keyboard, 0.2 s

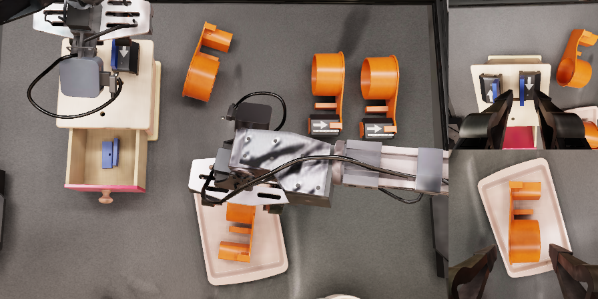R 39 716 31, 4 98 -19, -99 7 13, 62. L -159 658 270, 1 100 1, 100 -1 -3, 27. Camera 833, 2 99 16, 100 -2 0

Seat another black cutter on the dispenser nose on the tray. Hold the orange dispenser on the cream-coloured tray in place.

R> f1 w1
